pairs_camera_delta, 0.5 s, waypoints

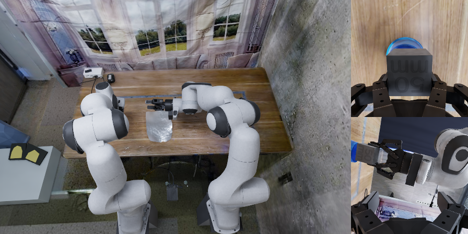R -171 -74 1255, -100 -3 0, 1 -30 -96, 85. L -389 12 1355, -2 54 84, 4 84 -54, 49. Camera 1256, 0 -51 -86

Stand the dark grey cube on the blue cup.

R: position x=+7 y=+7 z=-11 rotation rx=-16.9 ry=-3.5 rz=+8.7 | L: position x=-1 y=+0 z=+13 rotation rx=+1.9 ry=+0.6 rz=-0.7 grip=-40
